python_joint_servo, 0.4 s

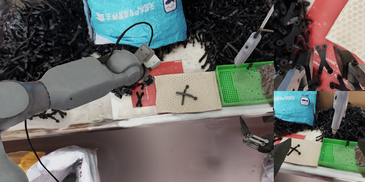R joints -99 62 72 132 40 -30 -27, 425 -328 232, 93 27 -26, 28 -96 1, 100. L joints -35 -74 92 -75 -111 37 -10, 623 -28 39, 32 -24 -91, -71 -70 -6, 31. Camera 101 5 1143, 39 1 -92, 1 -100 0
right.servo_j([-1.735, 1.078, 1.254, 2.304, 0.696, -0.523, -0.463])
right.gripper.move(0.100)
left.servo_j([-0.607, -1.296, 1.600, -1.310, -1.940, 0.648, -0.178])
left.gripper.move(0.031)

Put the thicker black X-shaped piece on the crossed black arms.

left.servo_j([-0.624, -1.308, 1.634, -1.306, -1.982, 0.626, -0.201])
